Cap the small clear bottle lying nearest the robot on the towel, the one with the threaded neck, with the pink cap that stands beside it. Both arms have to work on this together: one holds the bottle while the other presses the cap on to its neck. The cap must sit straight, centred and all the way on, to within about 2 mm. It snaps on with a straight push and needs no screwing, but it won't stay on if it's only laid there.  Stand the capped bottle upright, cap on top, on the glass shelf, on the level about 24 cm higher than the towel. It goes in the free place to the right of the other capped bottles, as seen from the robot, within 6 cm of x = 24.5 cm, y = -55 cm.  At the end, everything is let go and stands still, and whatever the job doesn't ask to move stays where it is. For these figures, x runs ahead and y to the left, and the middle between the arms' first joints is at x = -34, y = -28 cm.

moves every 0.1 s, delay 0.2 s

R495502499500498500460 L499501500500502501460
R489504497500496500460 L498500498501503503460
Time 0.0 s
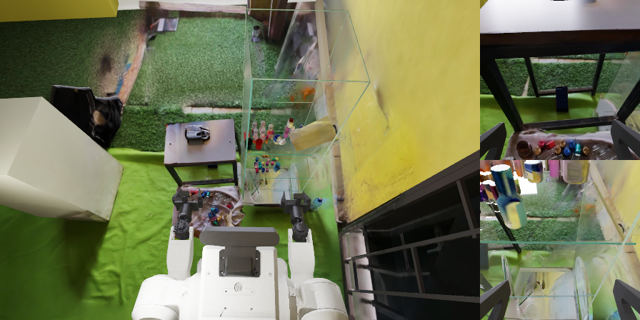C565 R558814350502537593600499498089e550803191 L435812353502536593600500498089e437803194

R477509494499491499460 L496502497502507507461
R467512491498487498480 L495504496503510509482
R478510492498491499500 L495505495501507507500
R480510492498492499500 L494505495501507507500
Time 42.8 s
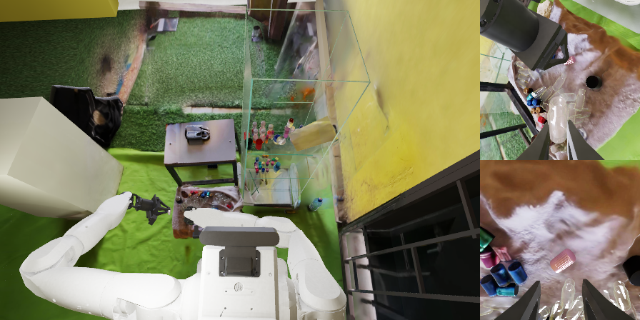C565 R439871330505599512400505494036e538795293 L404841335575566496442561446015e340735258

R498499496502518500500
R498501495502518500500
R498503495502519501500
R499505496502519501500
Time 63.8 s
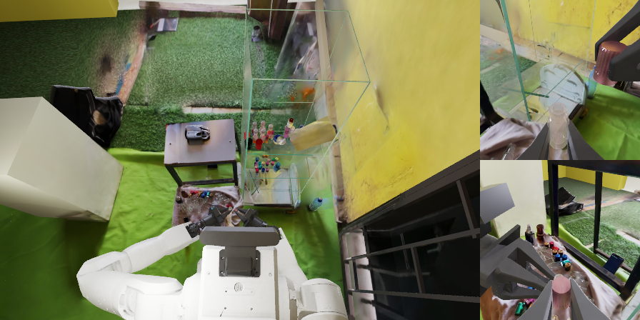C565 R488829333421521558559500581014e567805199 L483843337581523554556500417014e362776253

R492502505
R492503505
R492501504499500501490
R496500503
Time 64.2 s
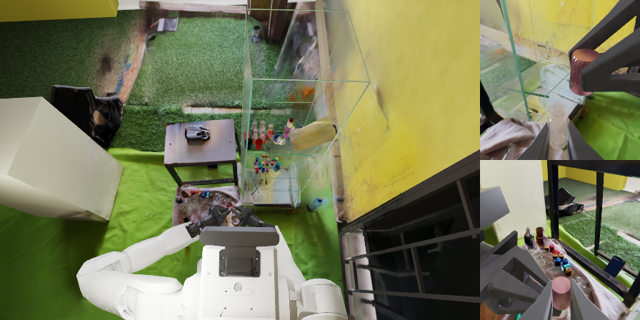C565 R484829335421520558559500581014e564806202 L482843337581523554556500417014e362776253

R497502502
R496504502
R495504502
R497502502
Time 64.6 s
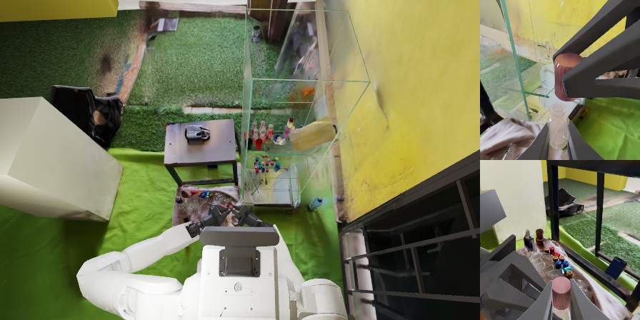C565 R481830337421520558559501581014e562807203 L483843337581523554556500417014e362776253

R499502501
hold
hold
hold
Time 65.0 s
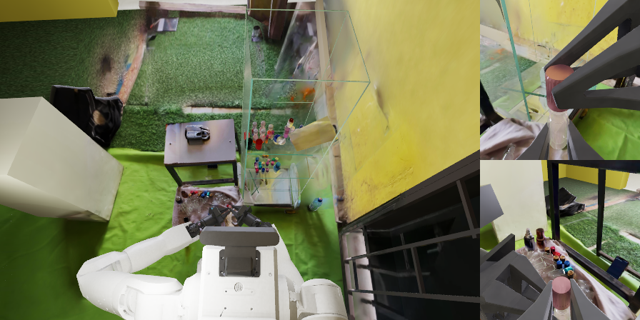C565 R480831337421520557559502581014e561807204 L483843337581523554556500417014e362776253

hold
R500501500
R500502500
R500505501
R500507501
R500508501
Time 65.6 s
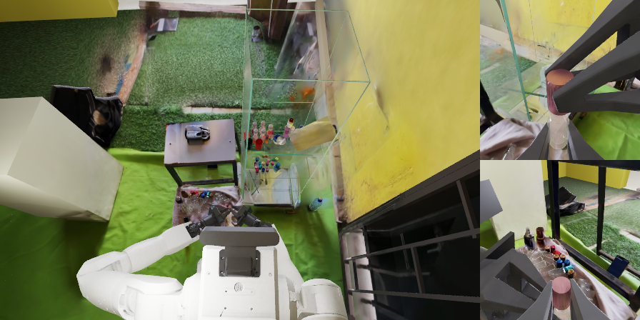C565 R480832337421521557559502581014e561807204 L483843337581523554556500417014e362776253

R500507500
R500509499
R500510499
R500507500
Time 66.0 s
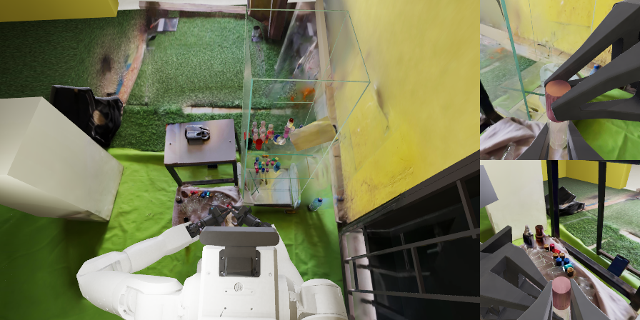C565 R480834337421520558559501581014e561807205 L482843337581524554556500417014e362776253

R500506500
R500507500
R501506499
R501505499
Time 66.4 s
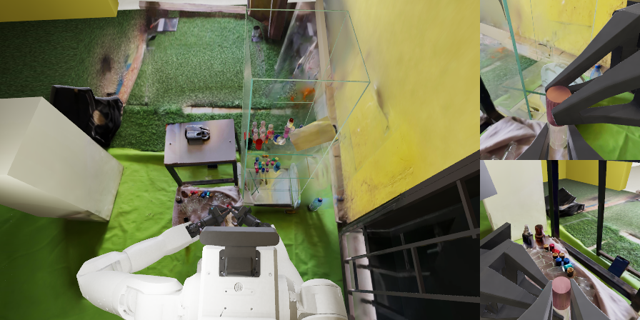C565 R480836338421519558559501581014e560808205 L482844337580524555556500417014e362776253

R502502499
R502500499
R501499498
R501498499
hold
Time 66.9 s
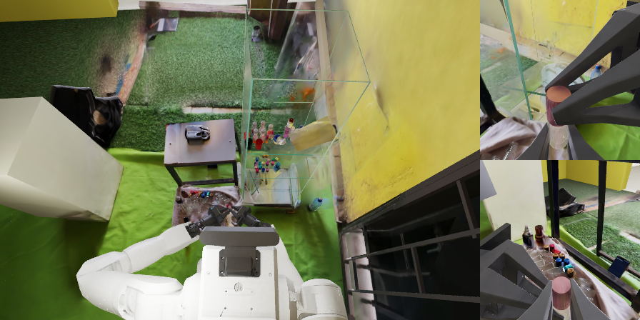C565 R480835338421519558559501581014e560808205 L482843337580523555556500417014e362776253

L500502499
hold
hold
L500501500500500500529
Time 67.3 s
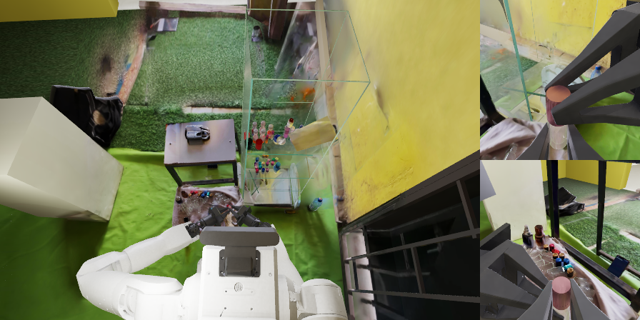C565 R480835338421520558559501581014e560808205 L482843338580523555556500417014e362776253

L500501500500500500529
L500502500500500500523
L499502501500500500505
L498502501
L498502502
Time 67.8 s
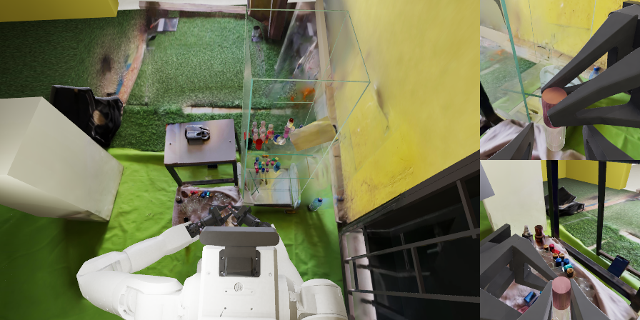C565 R480835338421520558559501581014e560808205 L483843337581522554555500417041e362776253

L498502502
R504498502 L498502502
R507496504 L498502501
R519490509500502500490 L498502501
R529487512500504500490 L498502501
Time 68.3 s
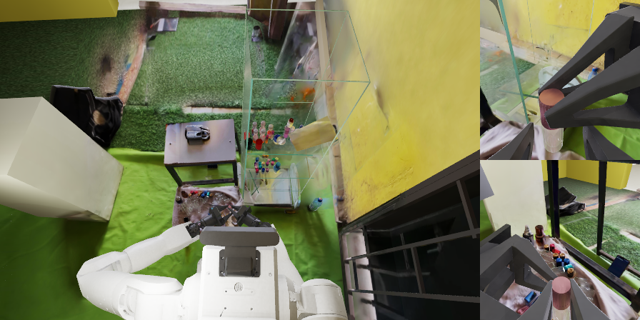C565 R480834338421520557559501581014e561808205 L483842337582522553555499416041e362776253

R522490509 L498502501
R520491505500504500490 L498502501
R523489505499505500490 L499501501
R531485508500507500490
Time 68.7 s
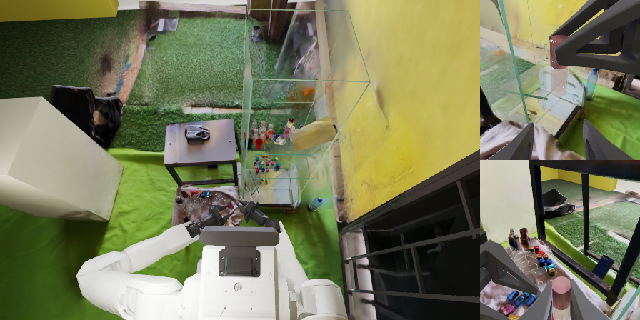C565 R489830343423520561562500578014e563807206 L483842337582522553555499416041e362776253

R521491507501505500490
R519491504500506501490
R524489505500507501490
R533485507500509500490
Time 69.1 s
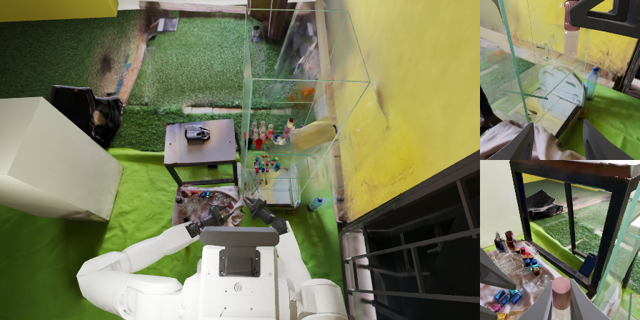C565 R499825345428520567568500573014e565806203 L483843337582522553555499416041e362776253

R522490506500507500490
R519490504501506501490
R524489505500507501490e503497494
R533485508500510500490e503497493
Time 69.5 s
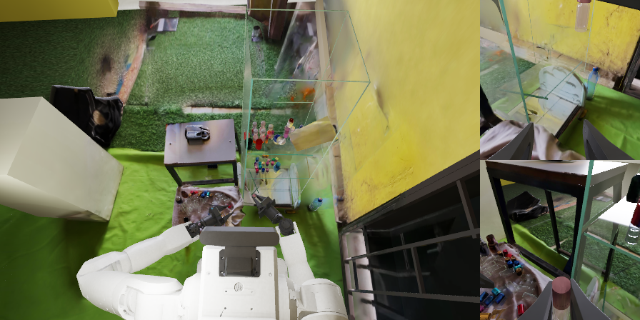C565 R510820348435519574575499566014e565805200 L483843337582522554555499416041e362776253

R522489506501506500490
R520490504501506501490
R526489505500507501490
R534485508500509500490
